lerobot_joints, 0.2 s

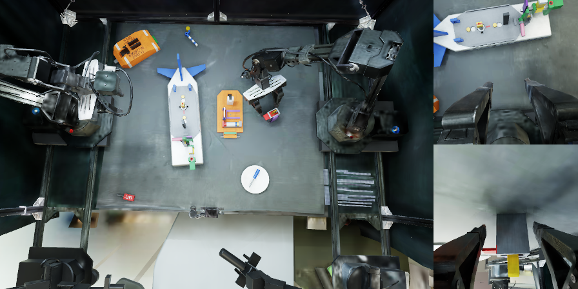R joints -27 19 26 19 71 24, 56 -199 30, -47 -25 -85, 49 -87 -1, 57. L joints -8 -47 39 4 71 -7, -7 263 258, 0 -47 -88, -100 1 -1, 39. Camera -248 -16 963, 18 0 -98, 3 -100 0
{"right_j1.pos": -27.1, "right_j2.pos": 19.2, "right_j3.pos": 26.4, "right_j4.pos": 19.2, "right_j5.pos": 71.5, "right_j6.pos": 24.1, "right_grip.pos": 89, "left_j1.pos": -7.7, "left_j2.pos": -47.3, "left_j3.pos": 38.5, "left_j4.pos": 4.3, "left_j5.pos": 71.1, "left_j6.pos": -7.4, "left_grip.pos": 60}

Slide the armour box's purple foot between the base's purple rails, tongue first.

{"right_j1.pos": -26.7, "right_j2.pos": 20.4, "right_j3.pos": 27.6, "right_j4.pos": 19.6, "right_j5.pos": 70.9, "right_j6.pos": 23.9, "right_grip.pos": 90, "left_j1.pos": -7.7, "left_j2.pos": -47.3, "left_j3.pos": 38.5, "left_j4.pos": 4.3, "left_j5.pos": 71.1, "left_j6.pos": -7.4, "left_grip.pos": 61}
